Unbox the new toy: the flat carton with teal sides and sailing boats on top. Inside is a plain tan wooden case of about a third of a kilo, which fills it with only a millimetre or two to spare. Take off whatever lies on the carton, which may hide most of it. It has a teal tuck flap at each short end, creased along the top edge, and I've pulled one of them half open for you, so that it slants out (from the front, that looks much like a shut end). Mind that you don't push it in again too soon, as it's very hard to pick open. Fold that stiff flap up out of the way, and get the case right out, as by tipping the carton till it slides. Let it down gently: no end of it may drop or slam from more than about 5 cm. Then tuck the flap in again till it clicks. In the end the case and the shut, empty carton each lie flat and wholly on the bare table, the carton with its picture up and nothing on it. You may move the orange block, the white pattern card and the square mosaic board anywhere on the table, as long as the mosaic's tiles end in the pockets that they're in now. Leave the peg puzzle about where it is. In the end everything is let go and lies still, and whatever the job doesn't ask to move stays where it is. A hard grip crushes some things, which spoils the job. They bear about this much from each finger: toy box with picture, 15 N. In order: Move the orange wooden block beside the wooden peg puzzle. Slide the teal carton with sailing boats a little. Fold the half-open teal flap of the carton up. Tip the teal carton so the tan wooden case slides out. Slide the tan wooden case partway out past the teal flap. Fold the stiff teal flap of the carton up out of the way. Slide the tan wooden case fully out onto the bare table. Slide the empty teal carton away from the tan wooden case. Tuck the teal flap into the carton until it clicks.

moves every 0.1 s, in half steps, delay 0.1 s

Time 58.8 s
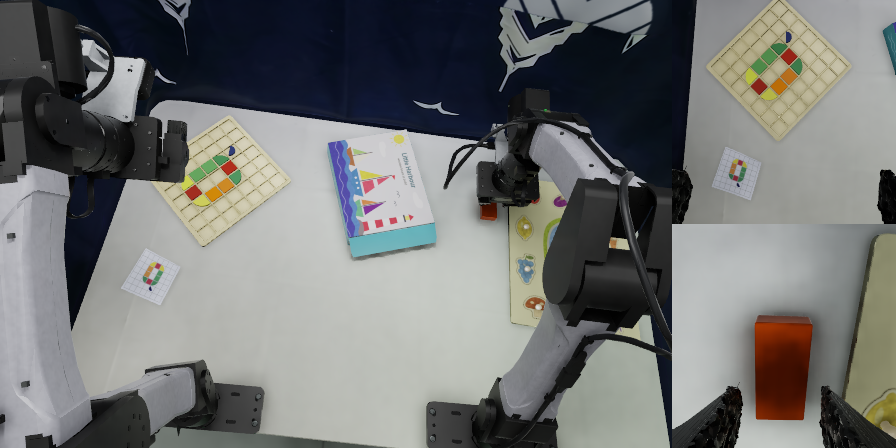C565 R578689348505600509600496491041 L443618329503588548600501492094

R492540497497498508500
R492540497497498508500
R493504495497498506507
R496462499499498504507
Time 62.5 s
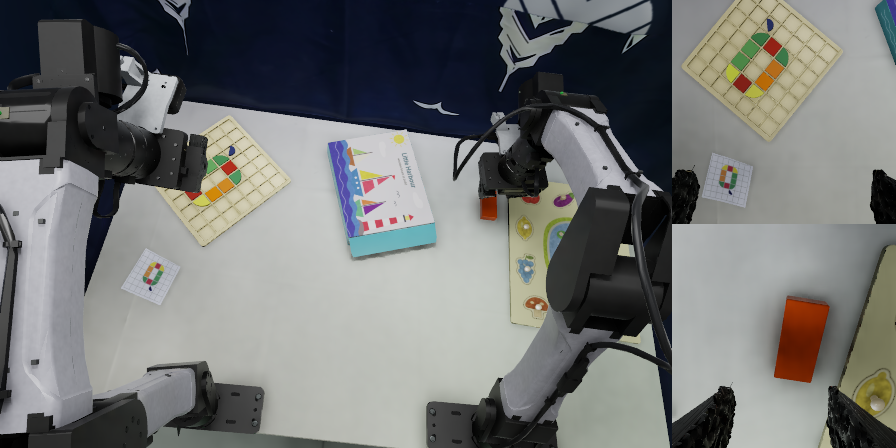C565 R575680347496600509600503506045 L449630332508590543598501479085

R483464520525466505495 L558540541512538496495
R479468523525464507495 L560548544510540497495
R479474523523466507495 L560544542510538497495
R475476525523466507495 L562550544507538495495
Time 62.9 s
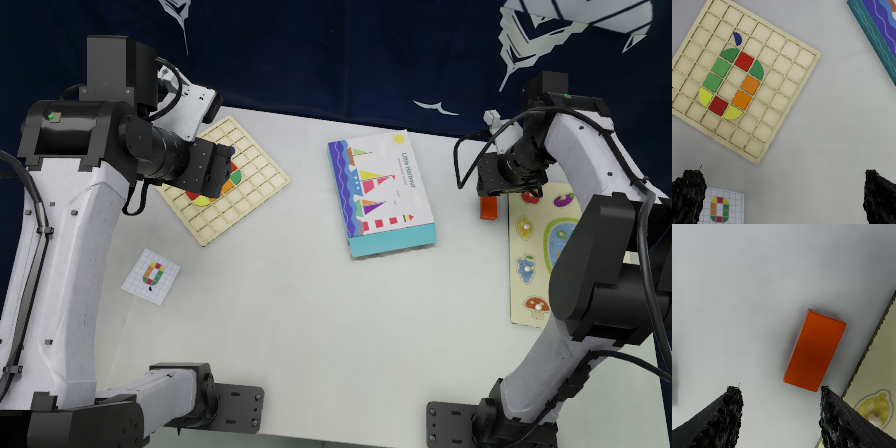C565 R572678348491599514597506522039 L457638337515589543593502463078

R473476528525464507495 L564552544507540495495
R473476526523466507495 L560548541507538495495
R469474528525464507495 L562552540507540495495
R467474529527462507495 L566554540507542495495
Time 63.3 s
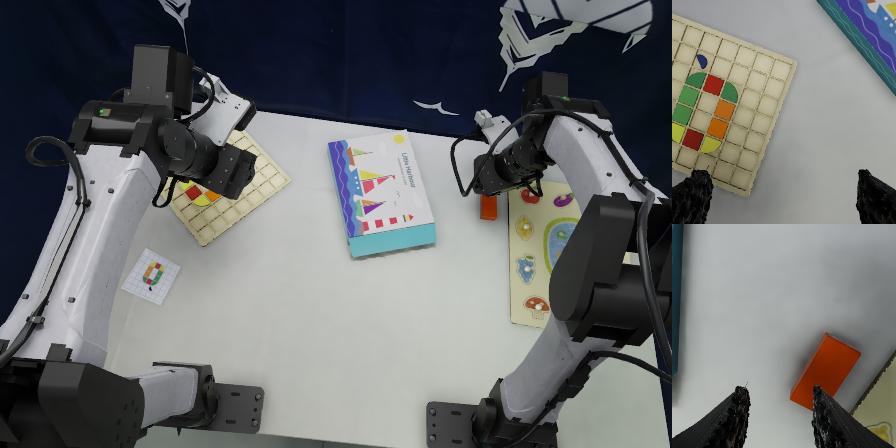C565 R570678351484597518592508537032 L464646342522589540586502448072

R469476526525466507495 L564550538505538493495
R467476527525464507495 L566554538505540493495
R465472529527462508495 L566556538505542493495
R465474527525464509495 L563552532505540493495
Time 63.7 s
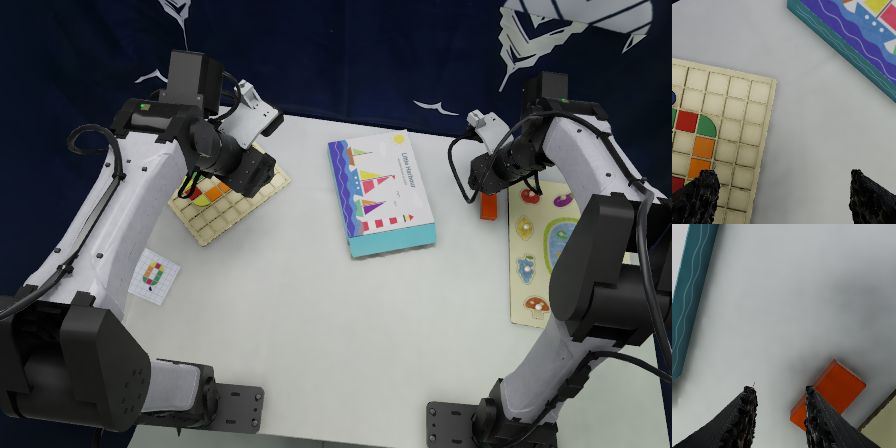C565 R567678353478595522585508552025 L472655347529589536576502435065

R463478527525464509495 L565556532505540493495
R461480525525462509495 L567558532505542493495
R461482525523464509495 L564554528505540493495
R459486526523462509495 L564558528503540494495
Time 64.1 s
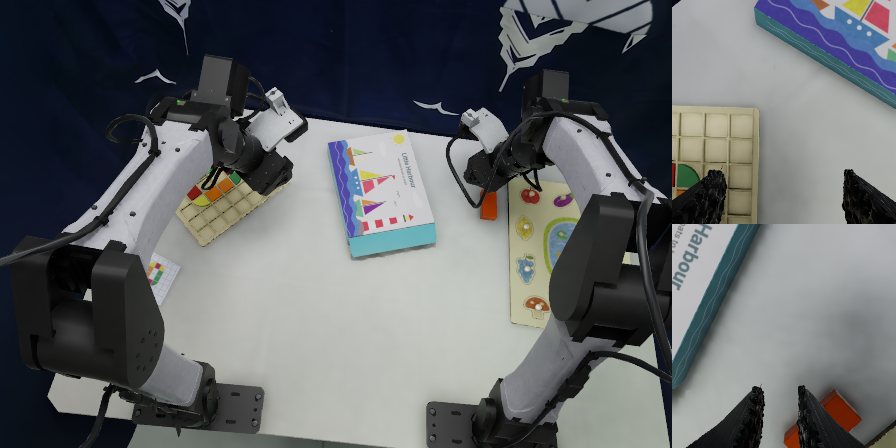C565 R564676355471592525576506565018 L480665352535589530563501423058

R457490526523460509495 L564556530505540493495
R461492525521464507495 L558544527505536493495
R467512525517468508495 L548548526507532491495
R473530526515470508495 L538546527509528491495
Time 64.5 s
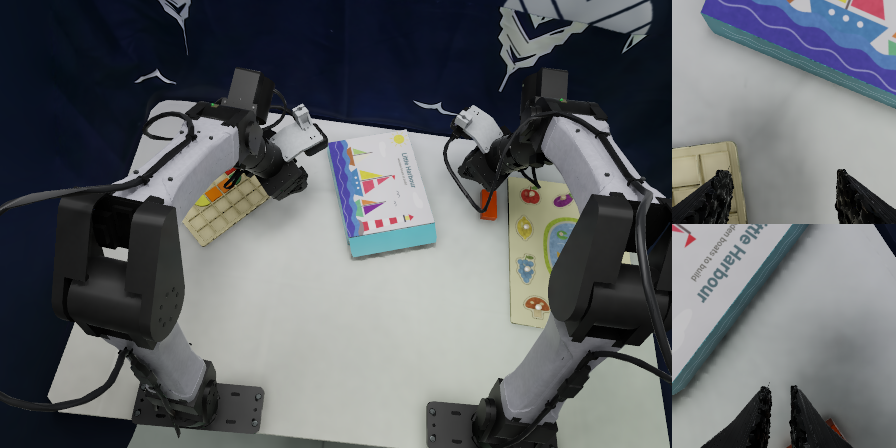C565 R561675357465590527565503576011 L486677354538590522551500414051

R481554523513478506495 L529554524509522491495
R486566520511484507495 L522562515507516491495
R490554513509490505495 L517548504503512492495
R480546515507492505500 L524542501501508492495
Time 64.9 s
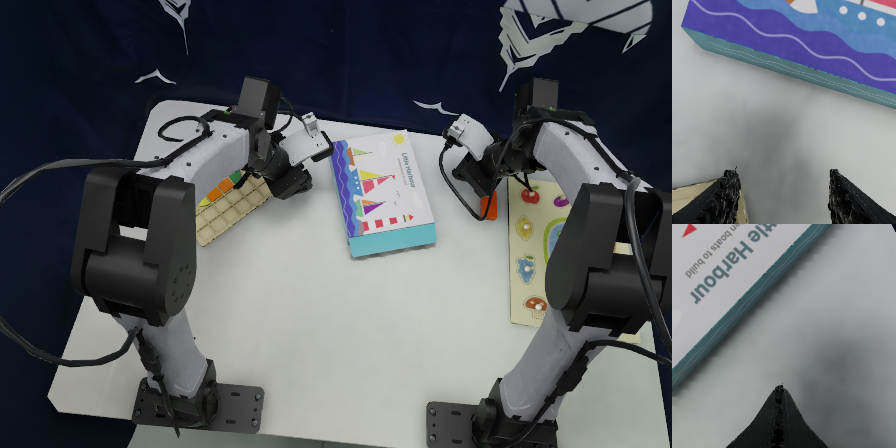C565 R559684358461588526558502581000 L488685357540589523546502411045

R472536514508494503500 L533534504501508492495
R467536510506496503500 L536534501501506492495
R465534507504496503508 L538534495497506492495
R465526507 L535528493495504495495
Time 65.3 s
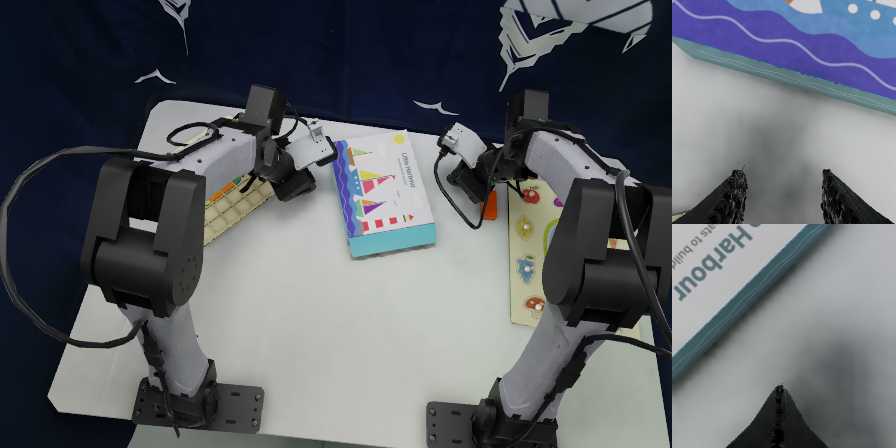C565 R557688358461588527557500582000 L491688359541588524543504410038

R469522506 L532524496495502495495
R471522506 L528520496495500495495
R473520506 L526518499495500495495
R473520506 L524518499495500495495
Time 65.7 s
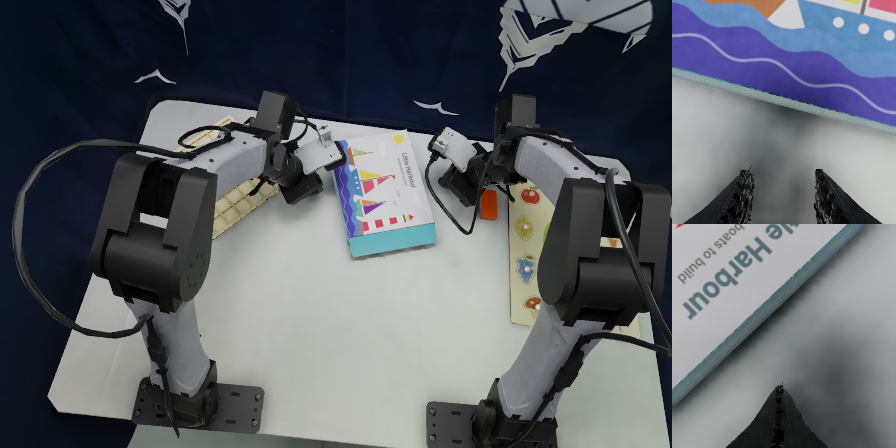C565 R554690358460587528556499583000 L494690359542587523542504409031

R474520503 L522518499495500495495
R480518503 L520514499496500497495
R484516504 L516510500497498496495
R489512506 L512508500497498496495
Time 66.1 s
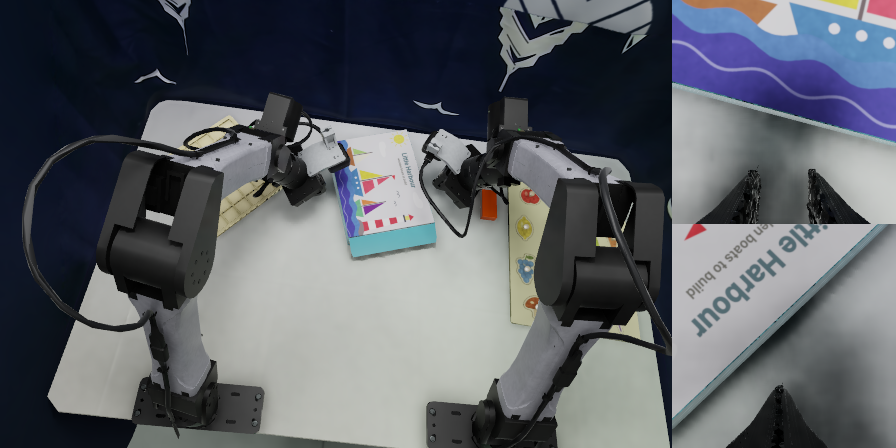C565 R552691358460587528556499583000 L496692358543588523542503409024

R489512506 L510506503497498496495
R488514504 L508508499496500497495
R488512504 L508508499496500497495
R490512501 L508506499496500497495
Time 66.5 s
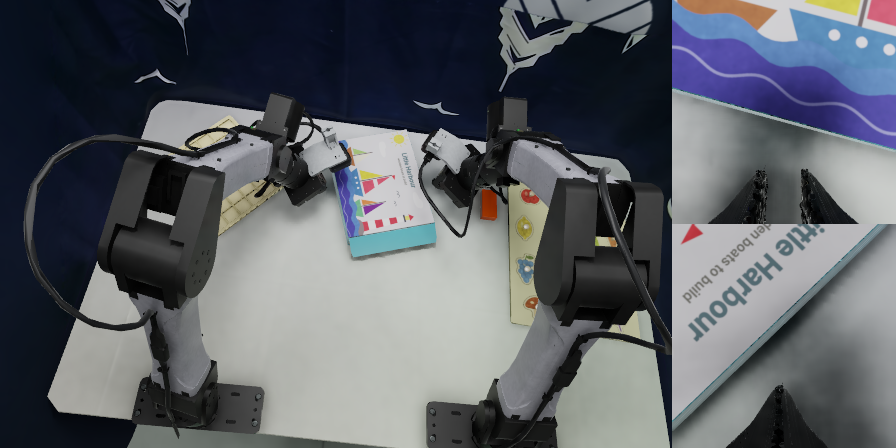C565 R551691358460587528556499583000 L496693359543588523543502410018

R494508501 L508500501497500496495
R498504500 L508496503499500496495
L508492503501502496495
L506494503502502498495
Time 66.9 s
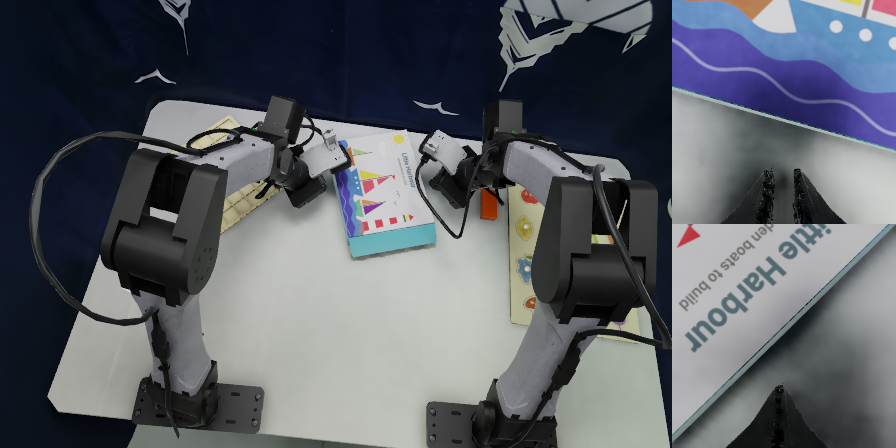C565 R551692358459587528557500582000 L496693358543588522543501410011

L504494503502502498495
L502496502502502498495
L502498500500500500495
hold
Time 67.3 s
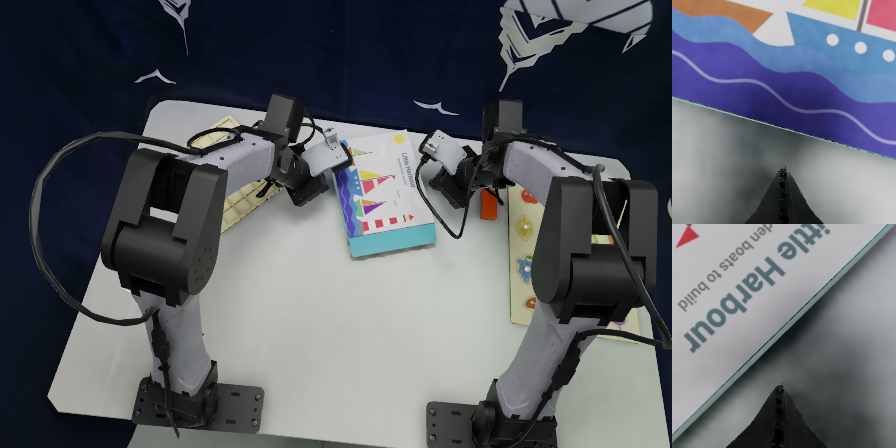C565 R551692358459587528557500582000 L497693359544587522543501410000

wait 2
L498500500500500500508
hold
R492500499 L506500503
R483500496 L515500504
R475498495 L523500505
R471496496500500502500 L527500503500500500500
R469490494501498506500 L529494504503502496500
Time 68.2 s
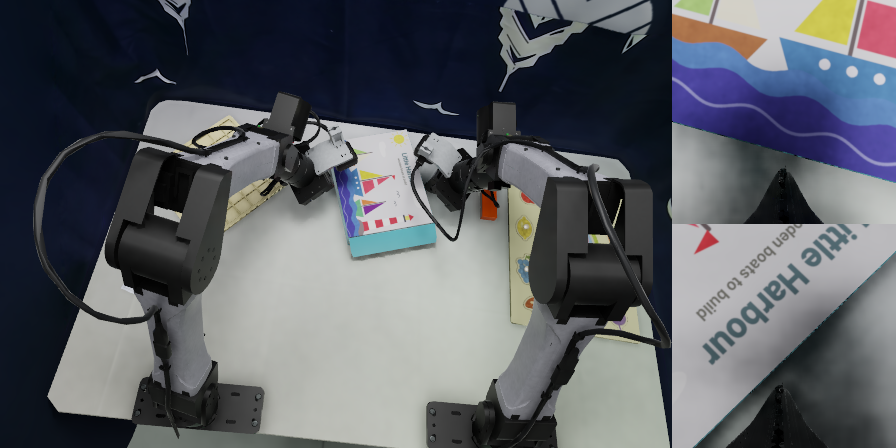C565 R548694357459587526556501583000 L501692359545587522542501409000

R464486491500496512500 L529488506505504491500
R454484472498490514500 L528484496506508487500
R443482453498486516500 L531480488508514485500
R438480426498480516500 L522482469508518485500
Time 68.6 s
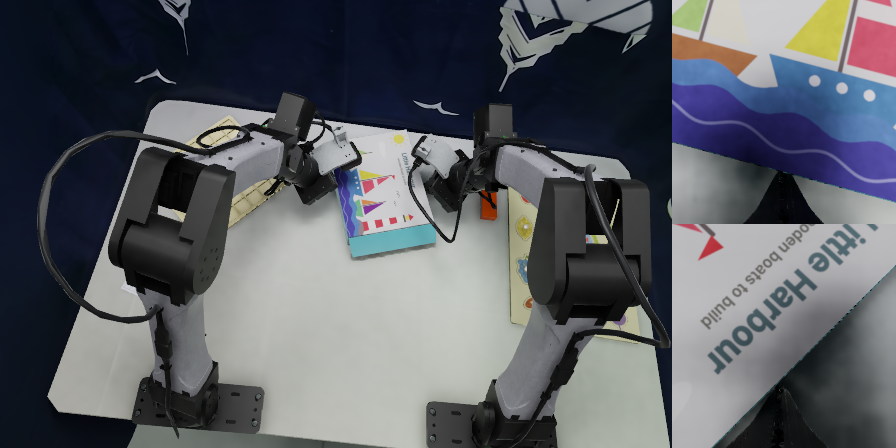C565 R548694357459586529557500582000 L501692359545587522542501409000

R432478400496476517500 L515482448506522485500
R425478379494472517500 L509484428504526485500
R423478377494470515500 L503482419502528488500
R500500500500500500500 L500500500500500500500
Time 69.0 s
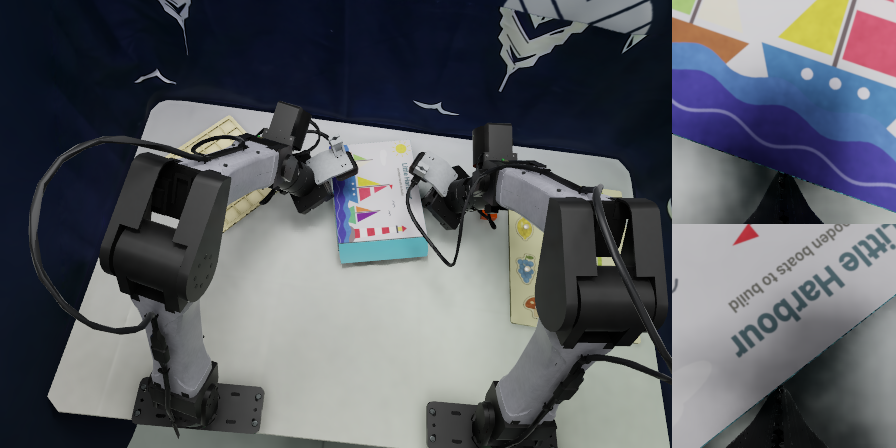C565 R545694348457586529555499584000 L500693352548586519537500407000

R500500500 L500500500500500500500
R500498514 L505500505
R499492506 L502498500
R499490506
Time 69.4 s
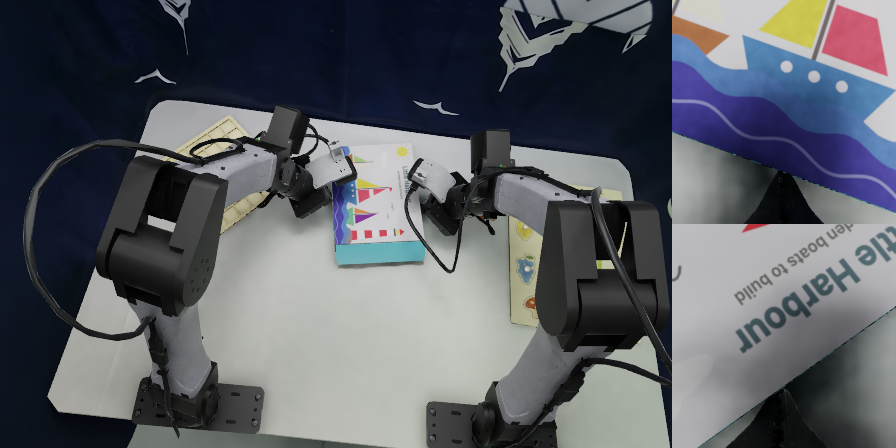C565 R545695346458586528554500584000 L500693352547586518537500407000

R499490506
R505482507 L491472493497498494500
R511472507 L478446489495494491500
R513470506 L476436485493494491500
R511454509502496502500 L477410475486486484514
R515440508502494502500 L477394467479480479506
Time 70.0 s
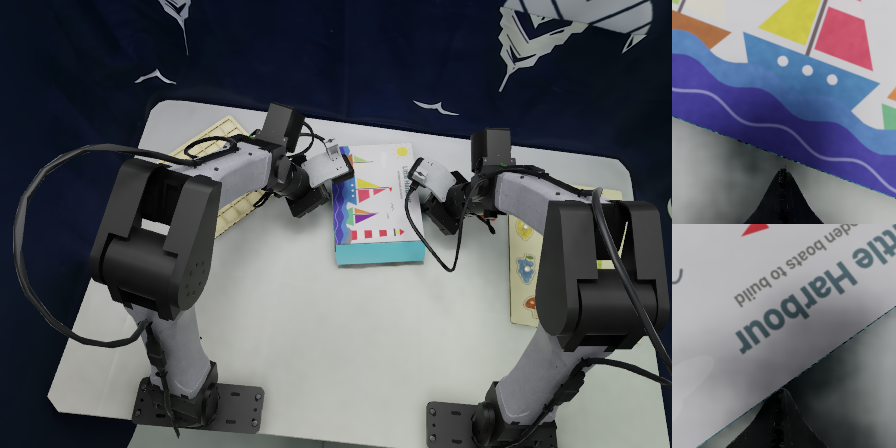C565 R545694346457586527554501584000 L498688351550585517539496408005

R513422506504490501500 L482412454468476474507
R510412503504488503500 L484436444462472471500
R504404497504486503500 L489464433458470469514
R499400494506484503500 L492480426455470468510
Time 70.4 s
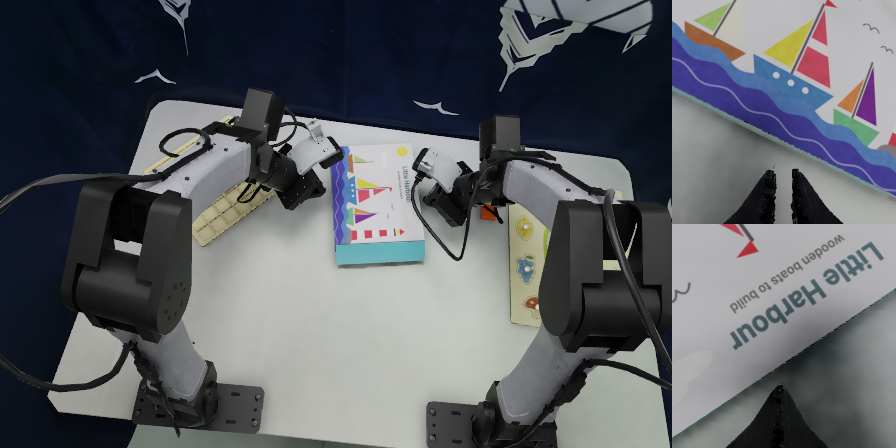C565 R546687348455586525551502586000 L497678348559579515548480415015

R485412492507480505500 L491488420453468468515
R472426488505478505500 L492486426455468468510
R454444486505476505500 L495484432457468465515
R442454486505474507500 L496480438461468465510
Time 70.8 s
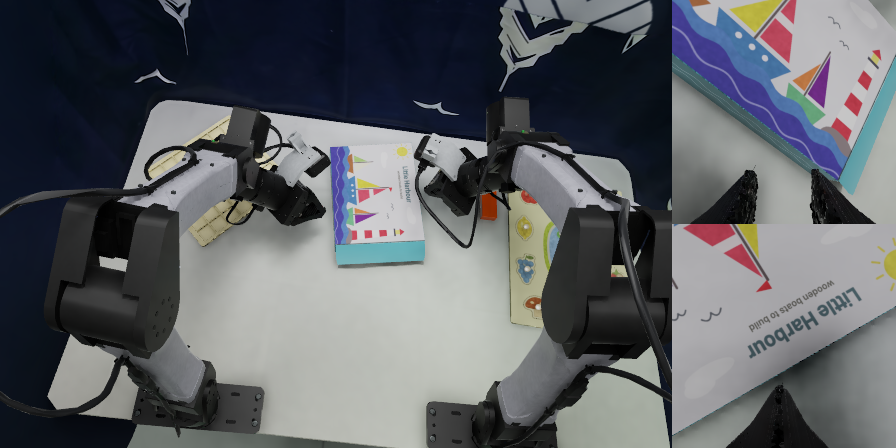C565 R544680349452585523545501589000 L495679337568573507556455430034

R432460487505472507500 L498480442463468465515
R432462491507472509500 L499478444463468465510
R435468495507472509500 L499478446465468464515
R435474495505474507500 L497478448465466464510
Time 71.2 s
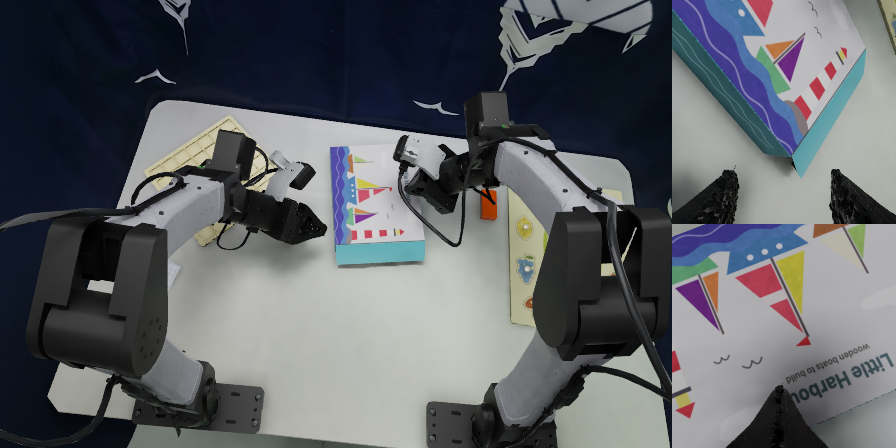C565 R533677347446582518532500595000 L495679328577563505557435451052

R435480495503474508500 L499482450465468464515
R434484493501474508500 L500484454467470466510
R442490491501474508500 L510502466476476471508
R446494491501476506500 L517518476483480476500
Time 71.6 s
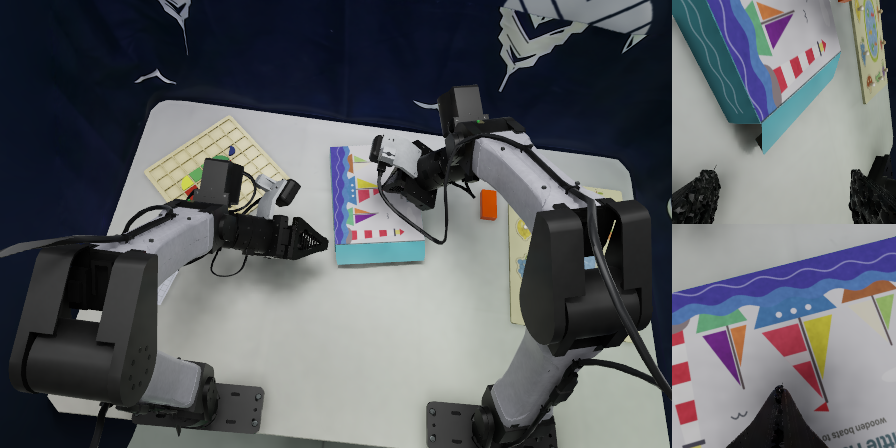C565 R523676347441580513520499598000 L495679320584553508553420472068

R463500493501482506500 L525524489492488483500
R477504495501488504500 L530524498496492488500
R490506497501492504500 L531522502499496492500
R492504501500494502500 L522520499
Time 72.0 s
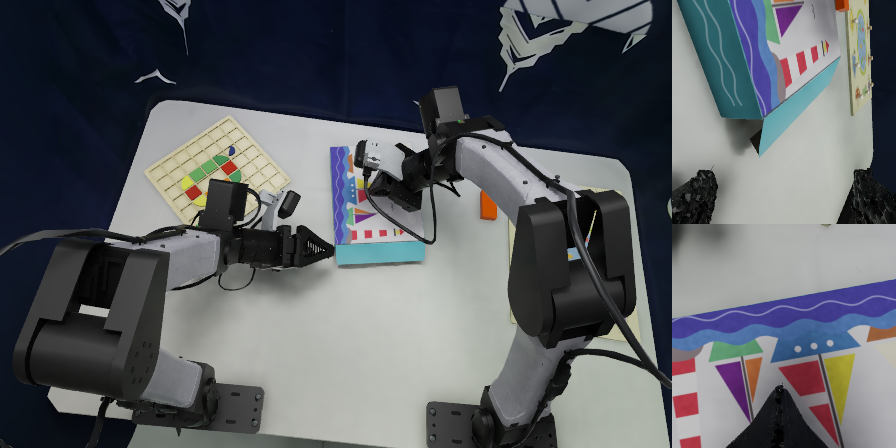C565 R518678346440579509515500599000 L500684319587548510549416478069

R494506499500494502500 L516516500
R494508501 L514514498
R494508501504496501500 L513514494
R494510503504496501500 L513516492
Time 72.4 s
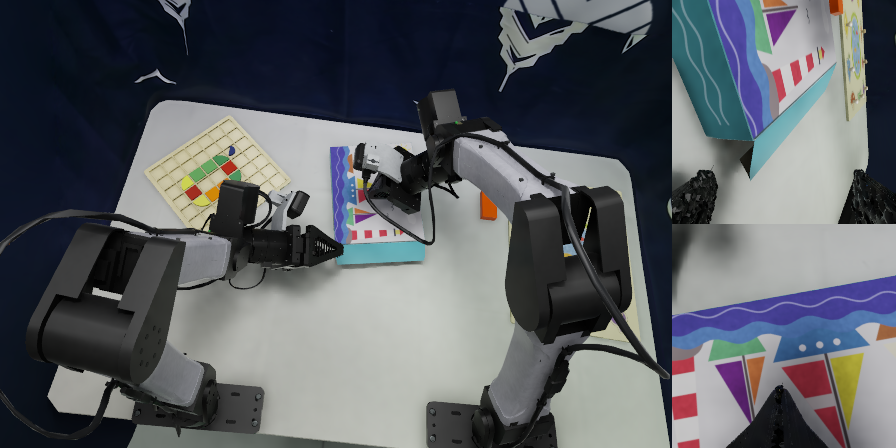C565 R518680346440579507514502599000 L503684320589545510546414478069

R496512501504496501500 L511520492
R496512501 L507522495499496506500
R498510498 L499520496499494506500
R498506498 L494518497501494506500
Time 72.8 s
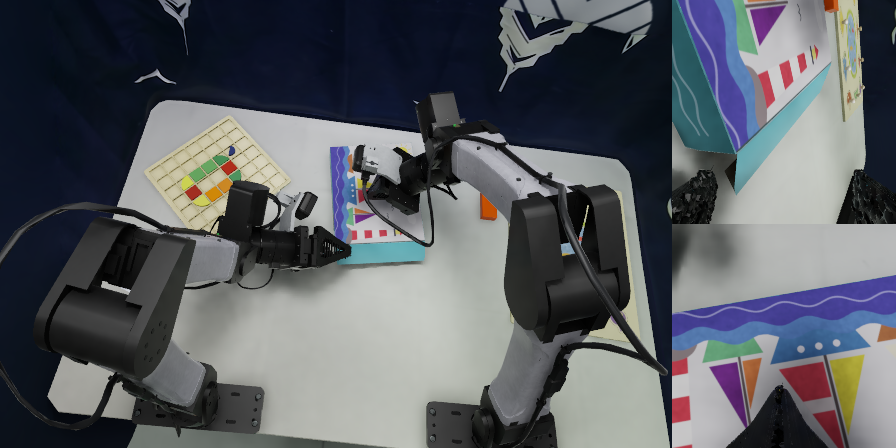C565 R518681346440579508514501599000 L506685320589545509546414478069

R498504498 L492516497501494506500
R498504498 L491518493499496506500
R498502498 L491520491499496506500
R498502498 L493516493499496504500
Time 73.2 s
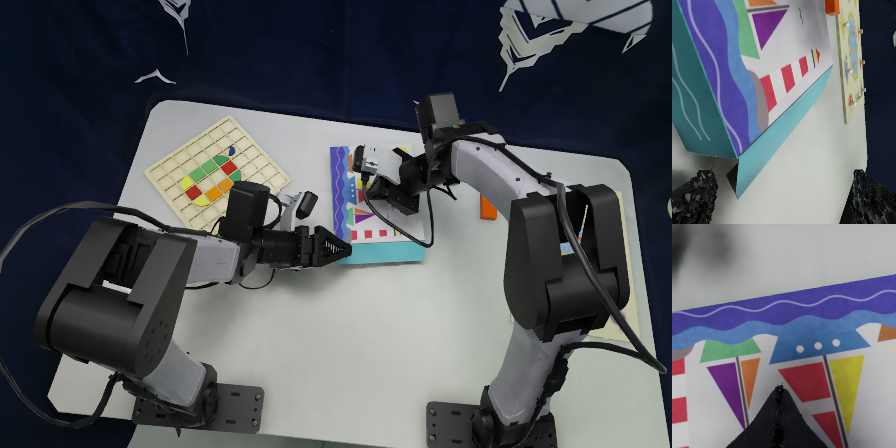C565 R518682346440579508514500599000 L506685320588546510547414478069

L496510497
L498504502
hold
hold
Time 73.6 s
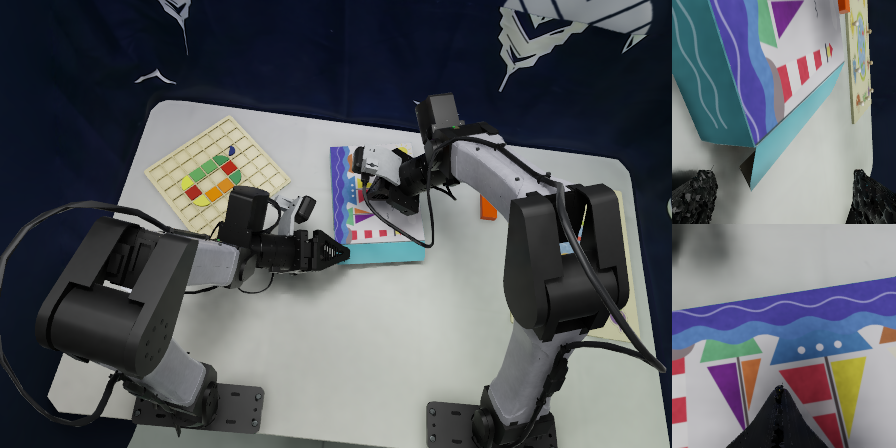C565 R518682346439579508512500599000 L505687320588547511548415478069

hold
hold
R500506500 L506500499
R500512500 L514500498
R502522498 L520500499
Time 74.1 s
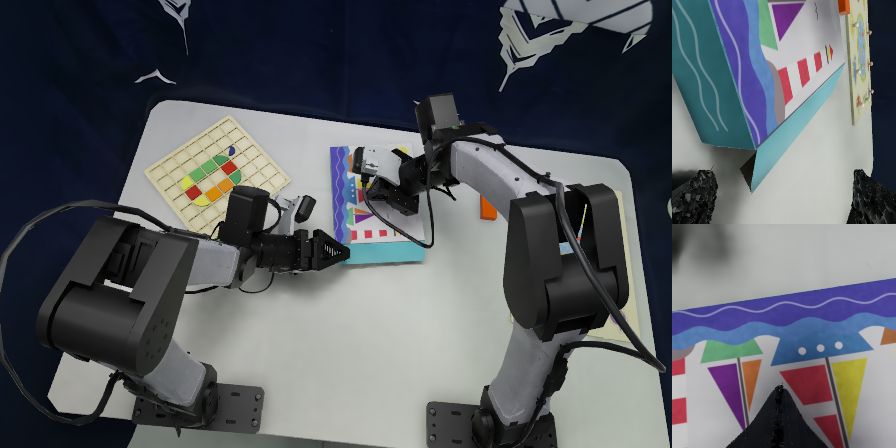C565 R517682346439579508512500599000 L506687320588547511548415478069

R504526497498500498500 L524500501
R509530495495500495500 L523500503
R513530492493502491500 L523498505502500498500
R515526492495502491500 L521490503503500494500
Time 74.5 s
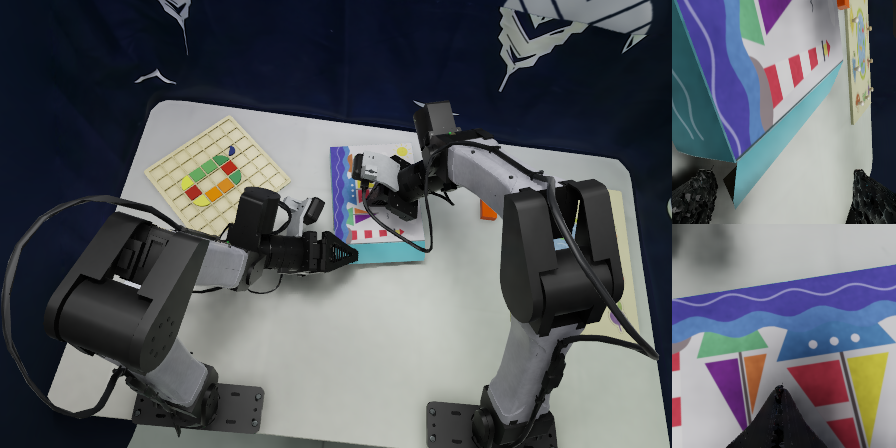C565 R518686345439579506512502599000 L509687319588547510548415479069

R517526490492502489500 L520484499503498490500
R515526490492502489500 L516474496504498483500
R515526490492502489500 L511472492504500481500
R515526492494502489500 L509470495504500481500
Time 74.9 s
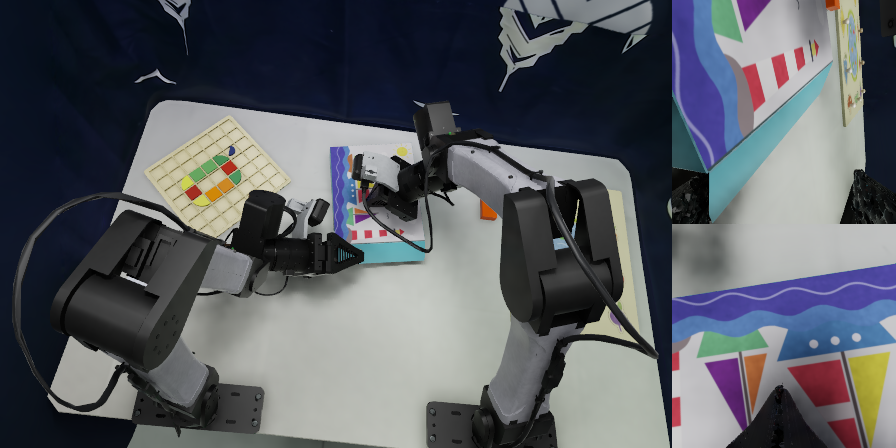C565 R518686345439579506512502599000 L511686318590543512544413479069

R515526492494502489500 L509466493504502483500
R515526490492502489500 L507464489504504481500
R515524492494502489500 L506460487506506481500
R515524492494502489500 L506458485506508481500
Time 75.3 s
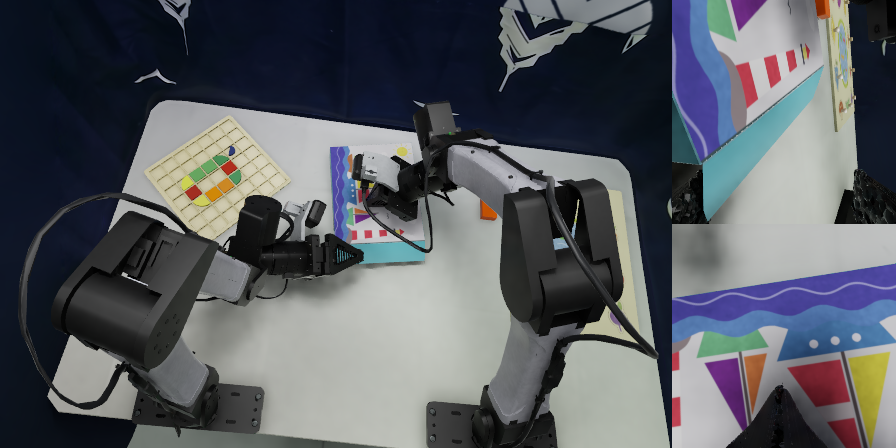C565 R518686345439579506512502599000 L511685318591540515542411480069

R515524492494502489500 L508456485505510479500
R515524492494502489500 L508458487506510481500
R515524492494502489500 L510460487506512483500
R515524492494502489500 L510462487506514485500
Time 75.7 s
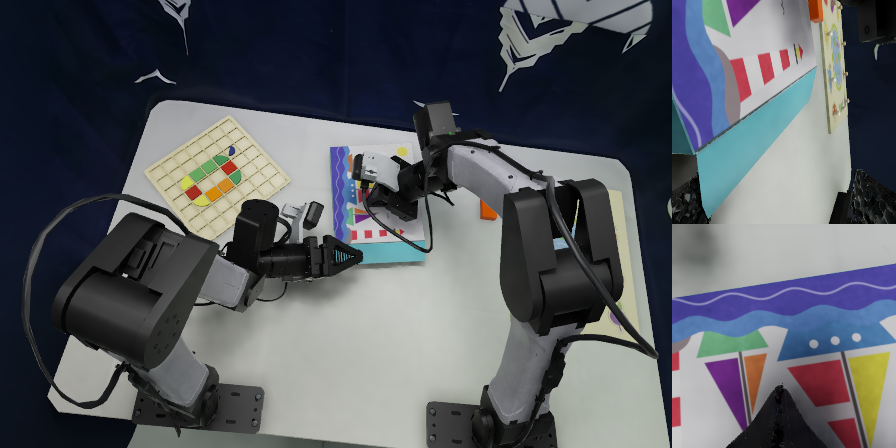C565 R518686345439579506512502599000 L511684317591538516540410481069

R515524492494502489500 L510462487506514485500
R515524492494502489500 L510462487506514485500
R515524492494502489500 L510462487506514485500
R515524492494502489500 L510464487506514487500
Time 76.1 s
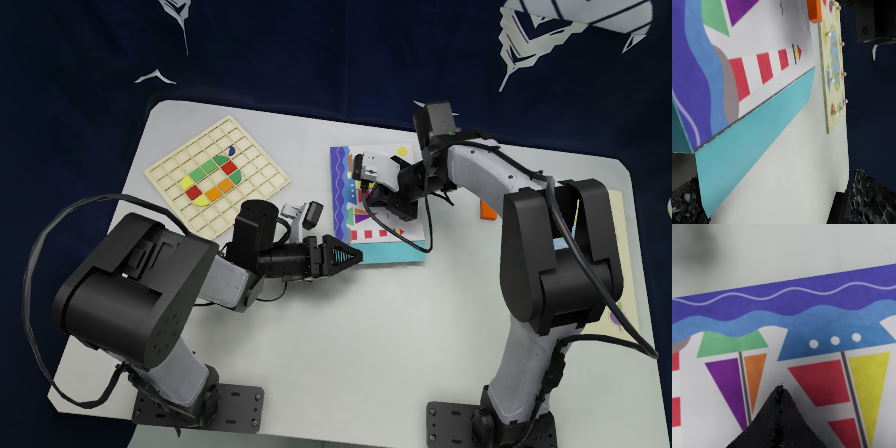C565 R518686345439579506512502599000 L511684317592537515539410481069

R515524492494502489500 L509468489507512489500
R515524492494502489500 L509472493509510491500
R515524492494502489500 L507474493507510491500
R515524492494502489500 L507476495507508491500
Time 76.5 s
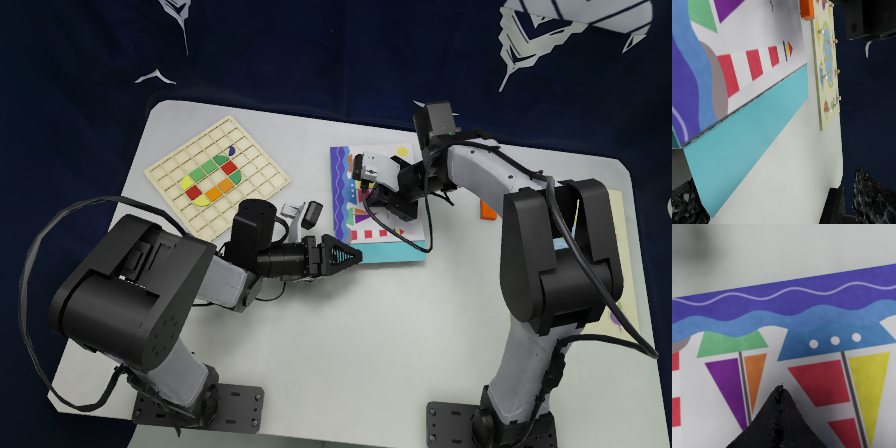C565 R518686345439579506512502599000 L511682317593535514537409481070

R515524492494502489500 L507480495507508493500
R515524492494502489500 L508484497507506495500
R515524492494502489500 L508488499506504497500
R515524492494502489500 L506492501506502497500
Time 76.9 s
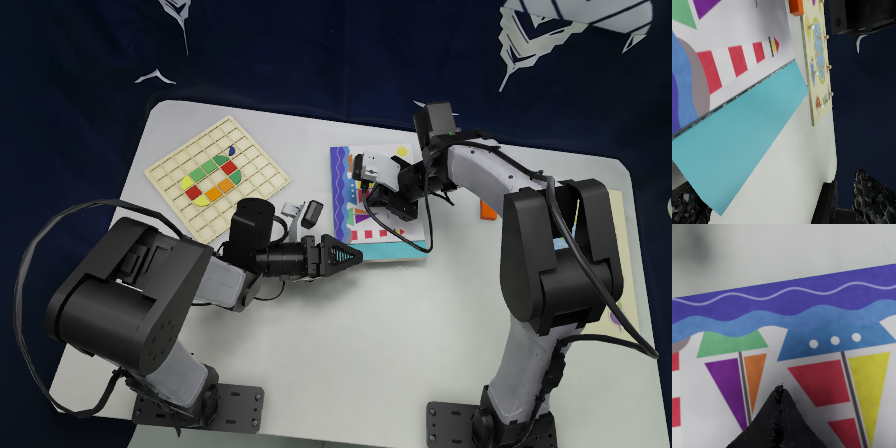C565 R518686345439579506512502599000 L511681316594532512534408480070

R515524492494502489500 L504494503
R515524492494502489500 L504496503
R515524492494502489500 L505498505
R515524494494502489500 L503500508
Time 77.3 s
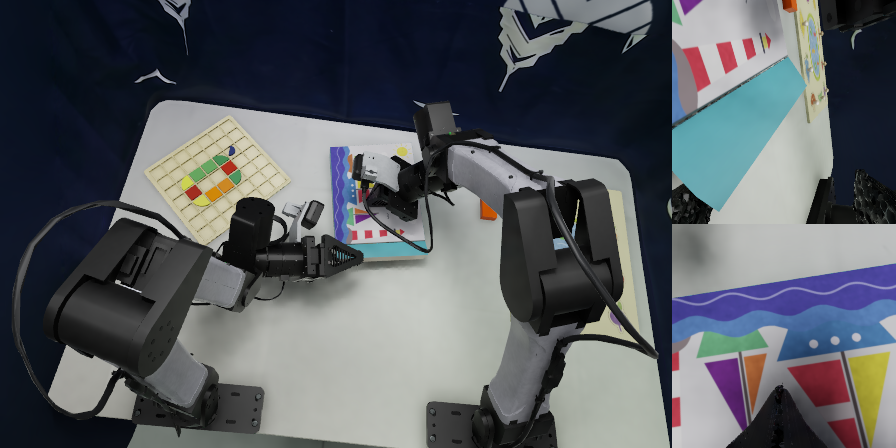C565 R518686345439579506512502599000 L512680315594531511533408479070

R515524492494502489500 L503500508
R512514496497502492490 L482522504497492510500
R508504499497502494500 L460546503488486520500
R508504499497502494500 L462544503488486520500
R506492501498502498500 L441550500485486526500
R503476504498504500500 L421556500480484533500
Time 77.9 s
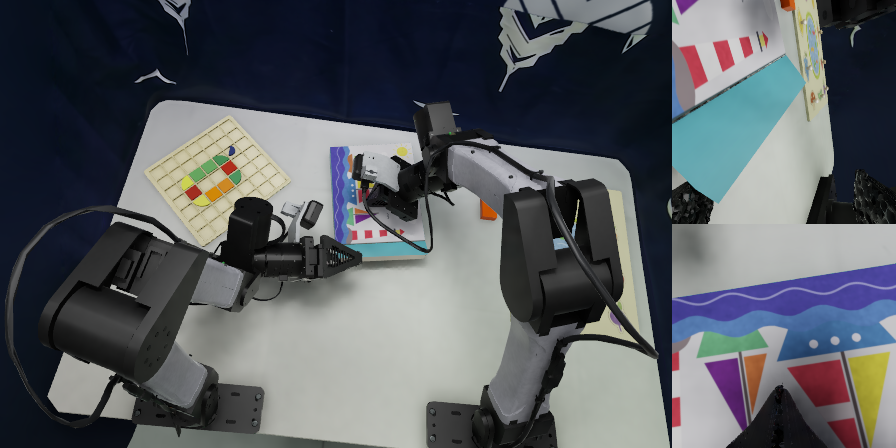C565 R518686345439579506512502599000 L510679315594531511533409477070

R507454507493512505500 L419556513478486535500
R511432509487520508500 L430558517472490536500
R518422518481532513514 L449560527472494534500
R525416525476540517509 L460562530472494532500
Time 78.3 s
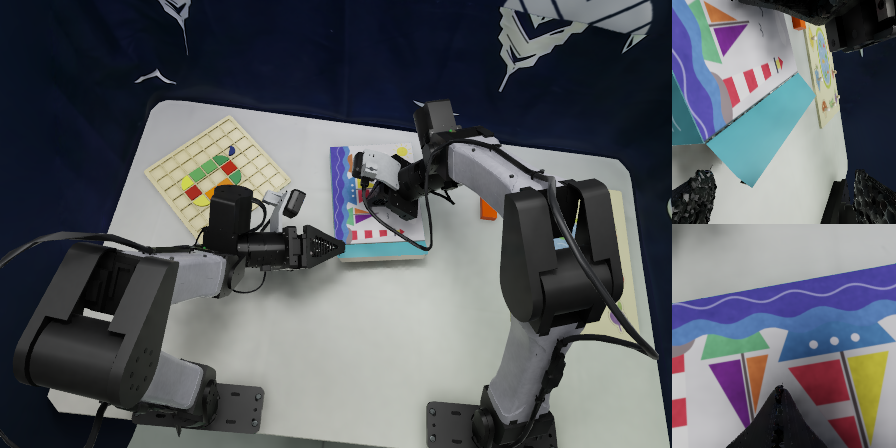C565 R518684345439579505516506599002 L503677322592537515539412473070

R534426532474546520512 L466568531470494530500
R537434535473548522500 L468574532468492530500
R535446534471548522512 L467572537468492530500
R533454534471548522508 L465570541470492530500
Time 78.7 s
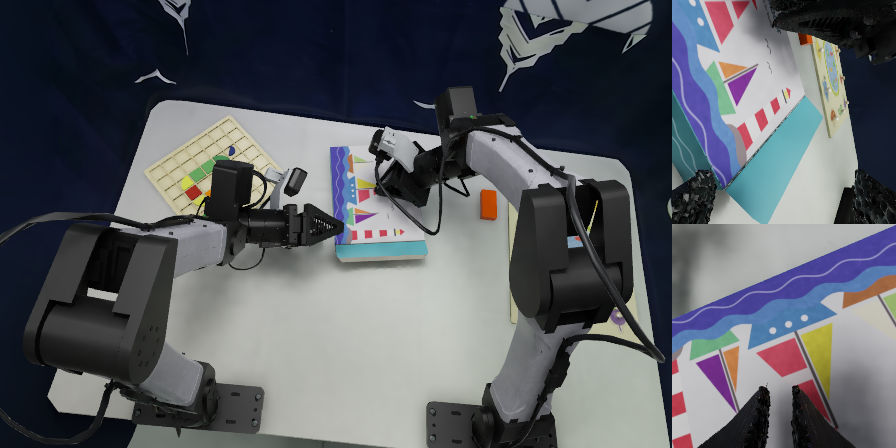C565 R524679350435575510536519592018 L503676330591540513542414469070

R533462536469548522512 L464572545470490532500
R533468538467548523509 L461574541470490532500
R534470542469548522513 L461578539468490534500
R536468544469548524508 L459580542468488534500
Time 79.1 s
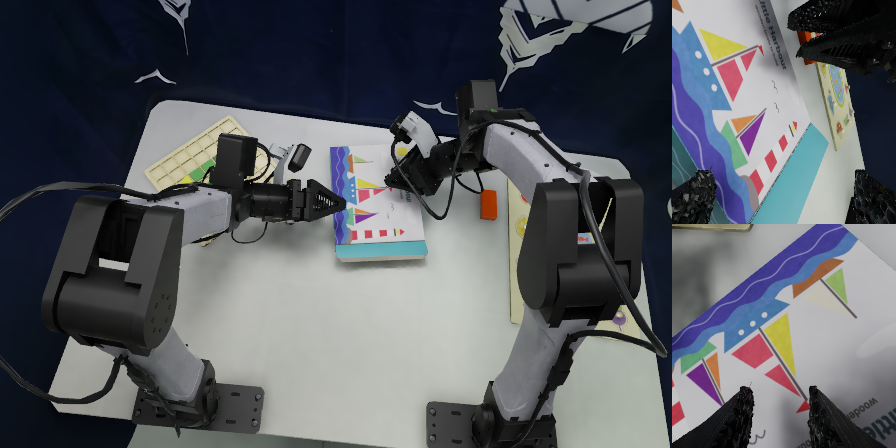C565 R529678355431571514552535578034 L504674341590541513543416466070

R536466546471548524512 L457582542469488536500
R537464550473548524509 L455584542469488536500
R537464550473548522513 L453584543469488536500
R535464552475548522508 L453586543469488536500
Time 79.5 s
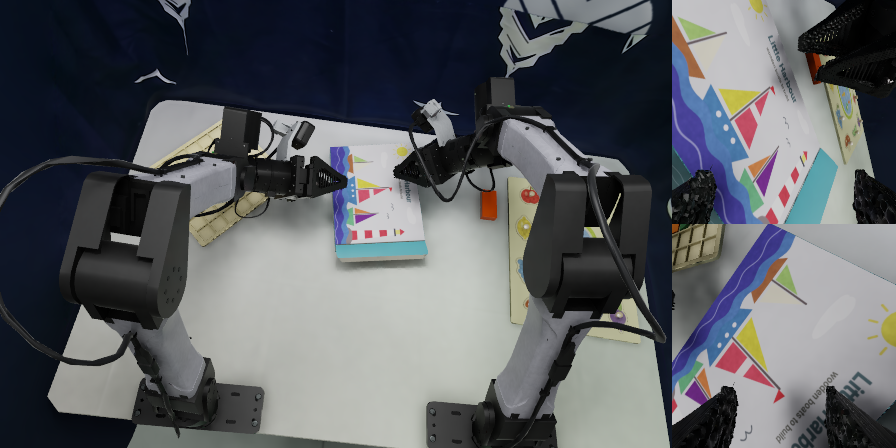C565 R534677359429568518564551558050 L504673351589544513545419463070

R538464556477548521512 L453588541469488536500
R540464557479548523509 L453588539469488536500
R540470557479548521512 L452590537467488537500
R538474556481548521508 L450590535467488537500
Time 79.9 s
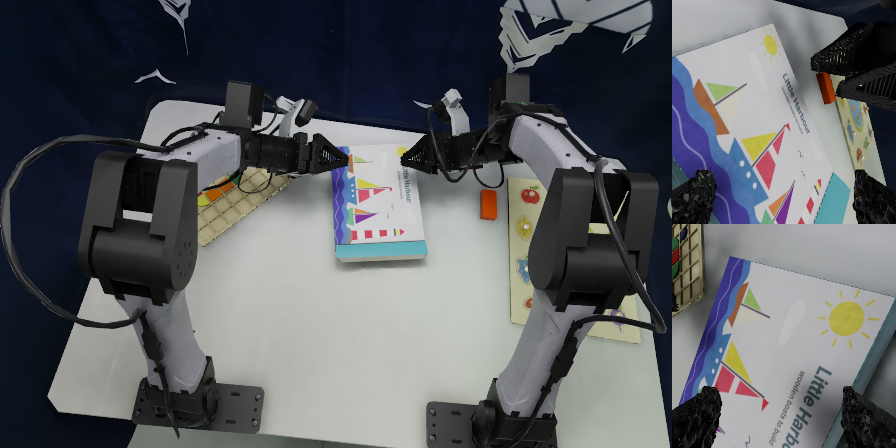C565 R539677364429566525570563534065 L504672361587547513548422461070

R531490548481548521500 L455596522466488535500
R526502541481548521500 L459600507464488533500
R514516530482542518500 L463606493464488533500
R507522521486536516500 L468606486464488531500
